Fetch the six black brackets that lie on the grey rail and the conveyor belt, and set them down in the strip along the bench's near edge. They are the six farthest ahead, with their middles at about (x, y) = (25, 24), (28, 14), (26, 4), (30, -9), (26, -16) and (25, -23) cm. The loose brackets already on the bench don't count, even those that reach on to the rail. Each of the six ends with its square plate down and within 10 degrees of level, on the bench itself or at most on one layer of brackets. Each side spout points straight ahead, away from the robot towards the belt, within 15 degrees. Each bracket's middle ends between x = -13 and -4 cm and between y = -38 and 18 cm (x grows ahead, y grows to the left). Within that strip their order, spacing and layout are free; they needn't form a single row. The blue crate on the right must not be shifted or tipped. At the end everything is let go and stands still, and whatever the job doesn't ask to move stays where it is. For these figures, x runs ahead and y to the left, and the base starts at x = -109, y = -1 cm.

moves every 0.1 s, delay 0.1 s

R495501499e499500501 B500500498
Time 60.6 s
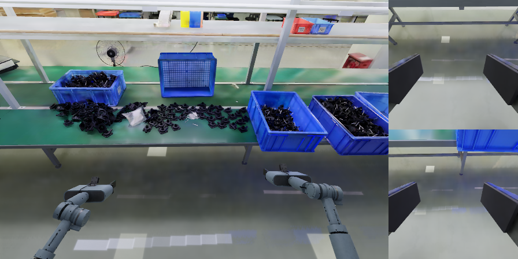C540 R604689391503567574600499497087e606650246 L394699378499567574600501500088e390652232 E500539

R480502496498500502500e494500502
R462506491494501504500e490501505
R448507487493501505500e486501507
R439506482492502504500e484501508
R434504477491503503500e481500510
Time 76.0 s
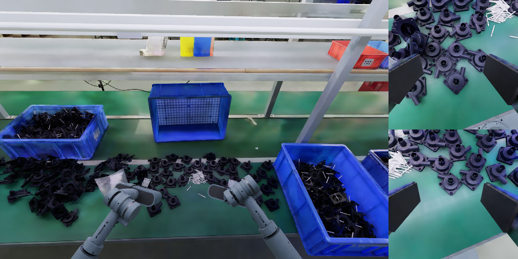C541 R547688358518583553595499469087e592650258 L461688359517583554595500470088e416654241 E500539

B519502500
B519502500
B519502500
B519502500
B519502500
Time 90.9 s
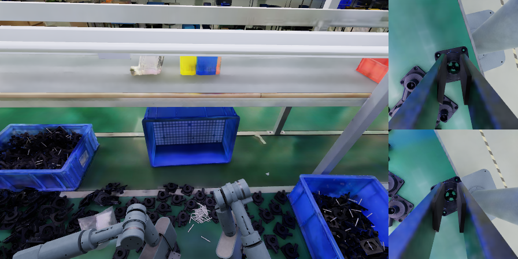C540 R545687294532589468458484411016e562646248 L487696295528594479469488406017e385641278 E500539

hold
R500505500501503498490 L500503500501503500490
R500510500502507497490 L500507501502505499490
R499512500502508498490 L500508501502506499490e508510483
R500512500502508498490e509503502 L499508500502506499490e512514477
R500512499502508498490e512504504 L501507499501505498490
R501513501503508497490 L500508499502506499490
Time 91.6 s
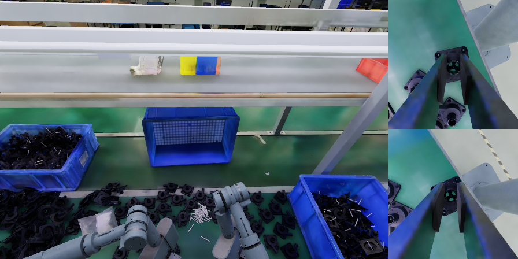C540 R545693294531589467444490418016e562646247 L487699295528594479458493410017e388644274 E500539

R500513500503508497490 L499508500502507499490e509509483
R499512499502507498490 L499508500502507499490e513511478
R500512499502507498490e504501500 L502508499501505498490
R500512499502508497490e504501501 L500507499501506499490
R501512500502508497490 L499507500502506499490e510507484
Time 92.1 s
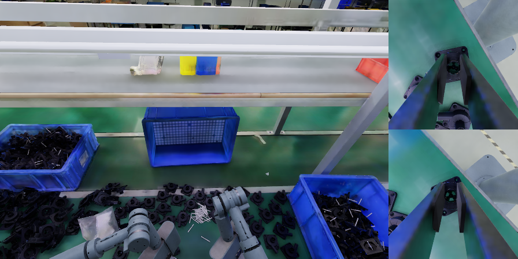C540 R545700294531589467432497427016e563647246 L487703295528594479447497415017e390647268 E500539

R500512500502508498490 L500508501502506499490e513510477
R500510500501504499490 L501507498
R500509499 L501506499
R500507500 L500505500e510506483
R500505500 L500503500e513507480
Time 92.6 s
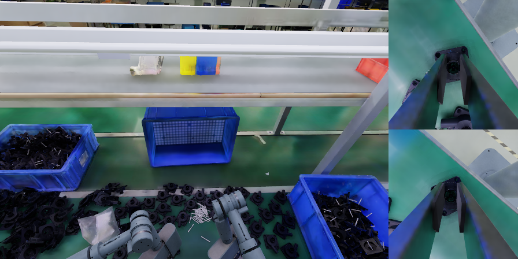C540 R545705294531589467427500432016e563647245 L486707297527594481442500419017e394649263 E500539

R500503500500501500519 L501502499500500499519
R500501500500501500519 L500500499500500499519
R500500500500500500511 L500500500500500500511
hold
hold
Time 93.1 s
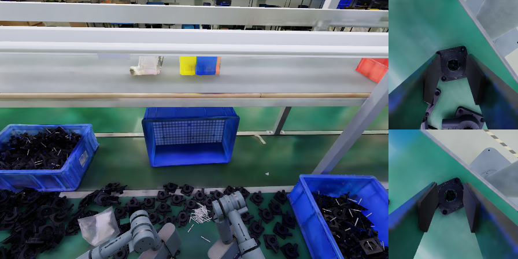C540 R545706294531589467426500432035e563647245 L487707296528594480442500419035e397650259 E500539

hold
R500494500499497501515 L500497500500500500515
R500489500498494502515 L500493500500500500515
R500488500498493502500 L500492500e510503491
R500488501498493502500 L500493500e512504488
R500489501498493503500 L502493499
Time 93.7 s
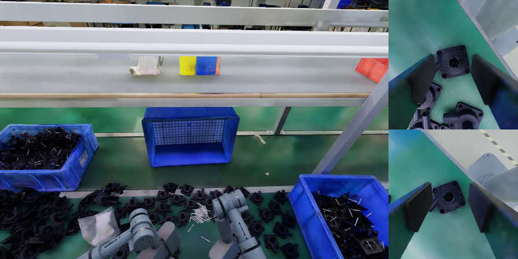C540 R545701294531589466433495426050e564647246 L486704296527594480442500419050e399651258 E500539

R500489501498493503500 L501492500
R500488501498493502500 L500492500
R500488501498493502500 L501493500e509502493
R501488501498493503500e511502511 L501493500e511502492
R500488501498493503500e512502513 L501492500
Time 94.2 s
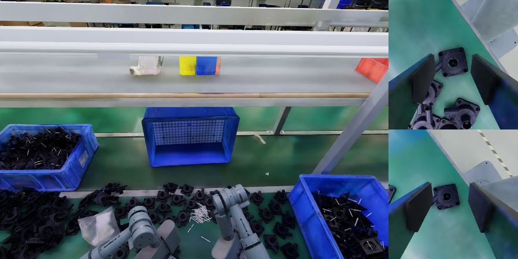C540 R545695294530589466445488418050e566647250 L486700296527594480442500419050e401651256 E500539

R501488502498493502500 L501492500
R501488501498493502500 L500493500
R500488501498494502500 L500493500
R500488501498493503500 L501493501e509501495
R500494501499496502500e507500508 L501496501e508501495
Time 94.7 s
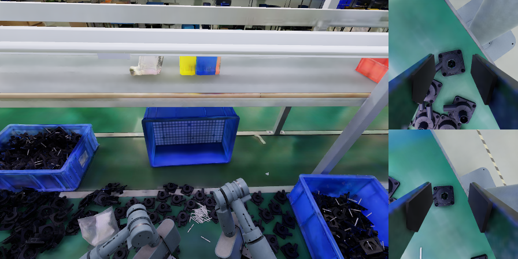C540 R545688294531589466457481412050e569647254 L486697296527594480441500419050e403651255 E500539

R500499501e506501505 L502498501
hold
hold
hold
L500502511501496501500e501499504
L500506542502485502500e504496516
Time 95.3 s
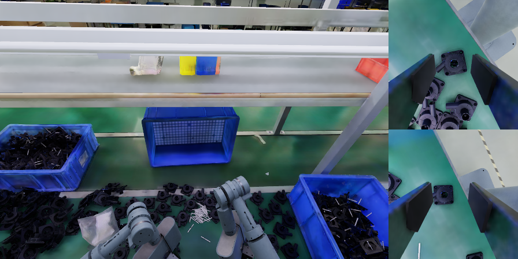C540 R545688294530589467457481412050e571647256 L487697297528594480443500418050e406650258 E500539

L498510578502473503500e508491532
L493508609504464503500e512486545
L488502627504458502500e514480552
L483494627503457499500e516475554
L481487620503459497500e515473551
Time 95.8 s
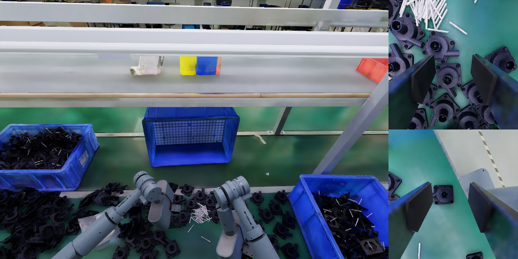C540 R545688294530589467457481412050e571647256 L482700354530595506510504401050e411643276 E500539

L482484601502464495500e513473543
L486483575502473495500e511477532
L491488543501485497500e507486519
L497494516500495499500e502494508
L500499503
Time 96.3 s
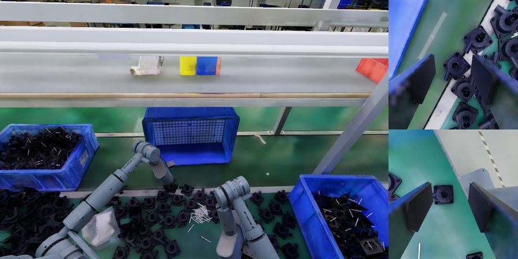C540 R545688294530589467457481412050e571647256 L476693388530593522550504414050e416634292 E500539

hold
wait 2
R500501504501498500500e502500502
R499504514502493502500e506500508
R497508527504485505500e510499516
R497511540505479506500e516497523
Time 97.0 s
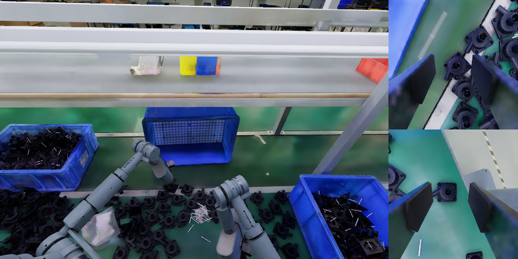C540 R544689300530591473469483406050e574647261 L476693388530593522550504414050e416633292 E500539

R496512549506474506500e520495531
R496512557506470506500e524492536
R497512562506468505500e526489539
R498511565506467505500e529485542
R500509565505467504500e531482542
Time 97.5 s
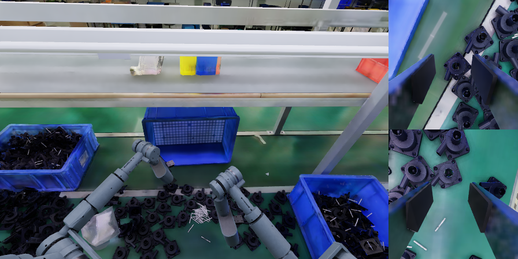C540 R540697331526597500528493404050e586642278 L476693388530593522550504414050e416633292 E500539

R505507564504468502500e531478542
R509505563504470501500e531475540
R513502562504473501500e531473537
R517499558504476500500e529473533
R519496553504480500500e526474527
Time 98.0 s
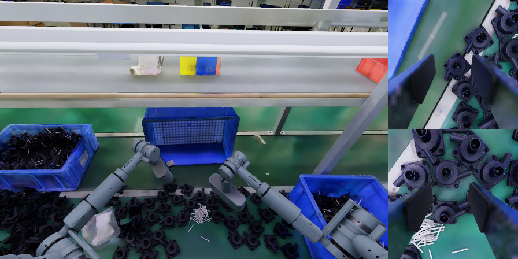C540 R544700364516597519575501434050e602630297 L476693388530593522550504414050e416633292 E500539

R518494547503483500500e523476523
R517493539503487500500e519478518
R513493529503492500500e514484513
R510496516502496499500e508491507
R504499506e503496502
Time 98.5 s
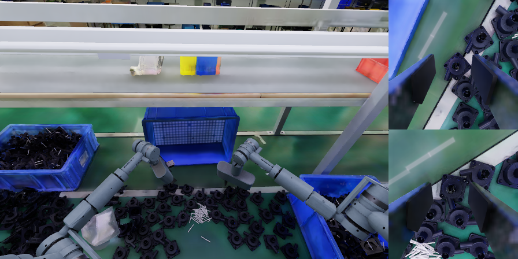C540 R551697382511596527588504452050e611620306 L476693388530593522550504414050e416633292 E500539

hold
hold
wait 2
R500503500499495500500 L500505500499496499500
R500507500498491500500 L500511499497491498500
R501508500498490500500e498511490 L500513498496490498500
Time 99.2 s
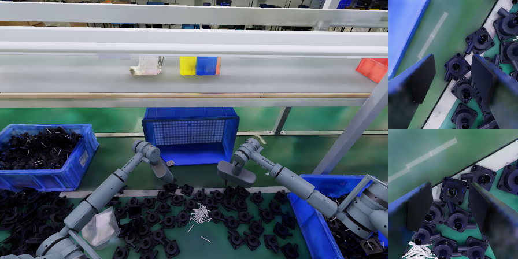C540 R551699382509596526591503459050e612620306 L476695388530593522556502417050e416634292 E500539

R501508501499490500500e495514487 L500512499496491498500e491499504
R499509500499491500500 L501513499496491498500e487498506
R500509499498490500500 L498513500496491498500
R500508500498490500500 L499512499496490498500
R500508500499490499500e492513488 L500512499496490498500
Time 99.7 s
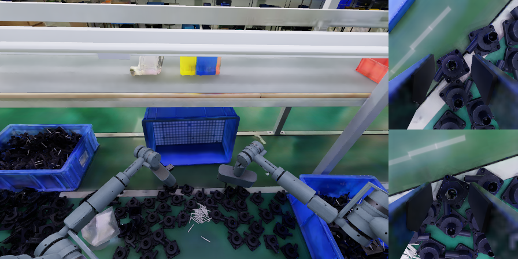C540 R551703382504597525597502476050e612623303 L476702387530593520569493428050e415634292 E500539

R500507500499493500485e489516485 L501511499498493499485e492499503
R499507499499497501485 L500510499499496499485e488498505
R500506499500498500495 L498508500499499500495
R500504499 L499506500
R500502499500500500464e494506495 L501502500500500500463
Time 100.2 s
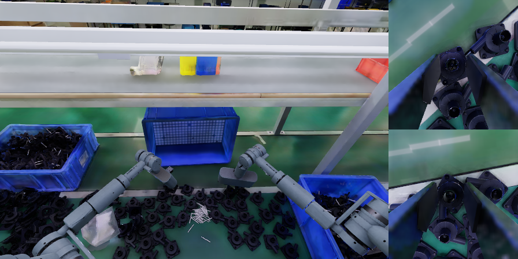C540 R551706383502597524599502485036e609627299 L476708387530593520576490436036e413633293 E500539

R500500500500500500464e494505495 L500500500500500500464e495499502
R498500499499500500481 L500500500500500500481e494499503
R500500500500500500484 L499500500500500500485
R500499501500500500484 L500500500500500500485
R500500500500500500484 L500500501500500500485
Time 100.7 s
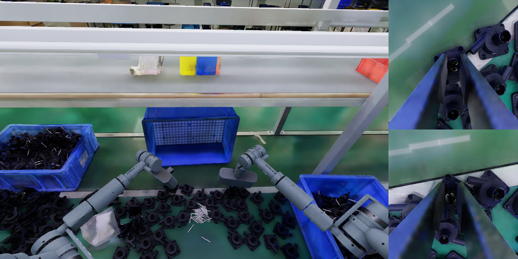C540 R552706383502597524599501485016e608628298 L476708387530593520576489436016e412633293 E500539

R500496500 L500494501
R501492499 L500489500
R500491501 L500488500
R499491501 L500487500
R500490501e494503497 L501487500e489496506
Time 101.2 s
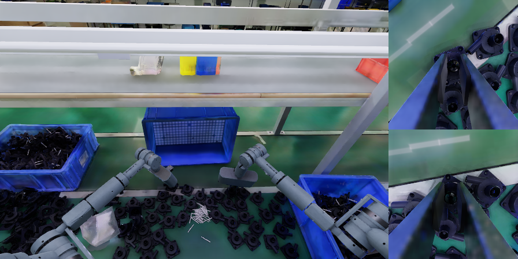C540 R552704382503597524599501486016e608628298 L476703387530593519576489436016e411633294 E500539

R500490501e493504496 L501488501e488495508
R499491500 L499488501
R499491500 L499487501
R500491501 L500487501
R500491501 L500487500
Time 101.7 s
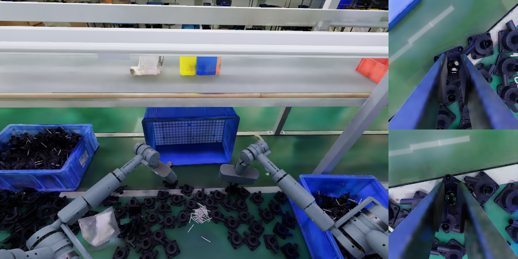C540 R552699382503597524599501486016e607629298 L476696387530593520576489436016e408631296 E500539

R500491500e494502498 L501488500
R500490500e493503497 L500488501e491495507
R499494501 L500493500e491496506
L499498501
hold
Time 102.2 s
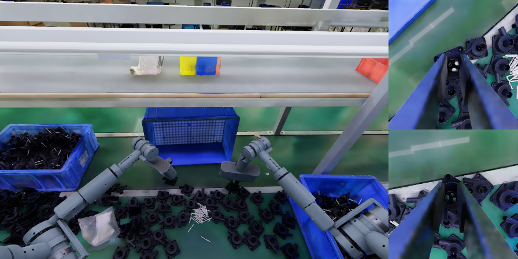C540 R552695382502597524599501485016e607629298 L476691387530593520576490436016e406630298 E500539

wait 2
L505500495500503500490e499501499
L516501480500511500490e498502497
L528503461500521501490e496505495
L537506441500530501490e494506493
L542507423500536500490e492508491
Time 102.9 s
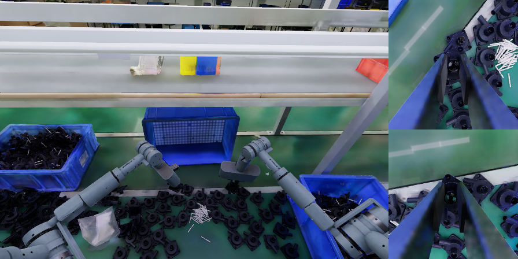C540 R552695383502597524599501485016e606629298 L487692372534594511553490416016e405631296 E500539

L542508406499541498490e492509489
L537508395498543497490e492509489
L529506389497542496490e494508489
L519504392496539496490e495508489
L509502406495533496490e496506491
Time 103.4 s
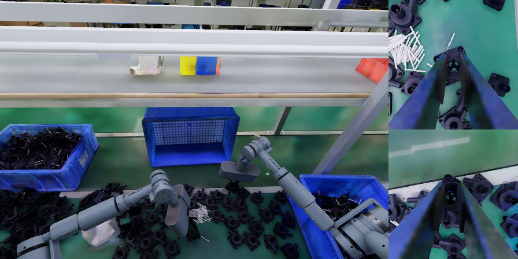C540 R552695383502597524599501485016e606629298 L505695316535591478477486404016e401635291 E500539

L503500427496525496490e496505493
L500500456498515497490e497503495
L499500485499506499490e499501498
L500500498
hold
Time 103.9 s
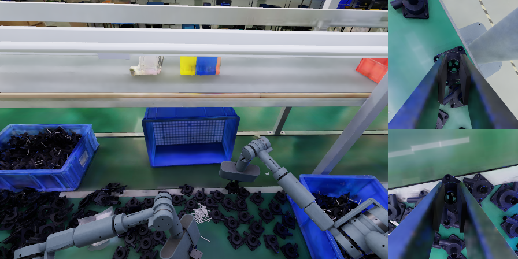C540 R552695383502597524599501485016e606629297 L505695294531588465453483414016e400637288 E500539

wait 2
R499500498e498500500
R496501495499503501490e496503497
R493501490499507502490e493505494
R490501486499509502490e491509490
R488501482499512503490e488511487
R487500478499515504490e487513483
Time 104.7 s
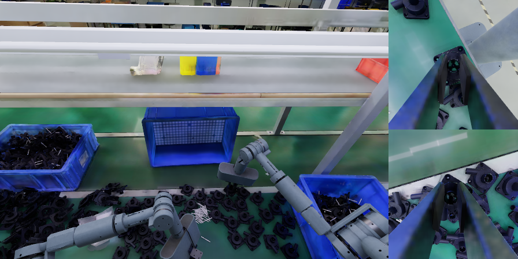C540 R548695377503597523596504471016e602633293 L506695294531588465453483414016e400637288 E500539

R487500474498518505490e485514480
R487500472498521505490e482515477
R489500470498523505490e481516475
R492499467497526506490e480516472
R496499466496529506490e478515470
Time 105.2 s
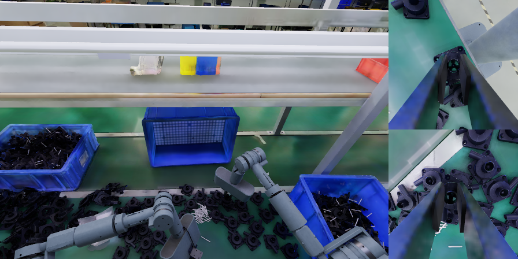C540 R543695361503598518574510434016e593641281 L506695294531588465453483414016e400637289 E500539

R500499464496531505490e478514468
R503499462496532504490e478512467
R507500460495534503490e477511465
R511501459494536503490e477508465
R513502456493537502490e477506465
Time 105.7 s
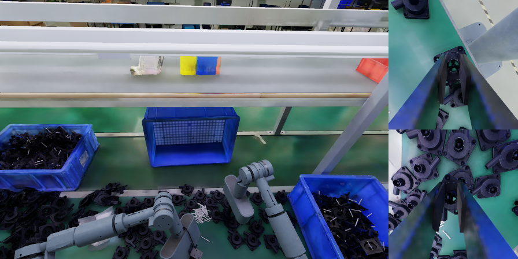C540 R546694341504600507518506402016e581647264 L506695294531589465453483414016e400637289 E500539

R516503455492537500490e478504466
R517503454492536499490e479503466
R518502454492535498490e481501467
R518502454492534498490e483500469
R517502455492532497490e485499471
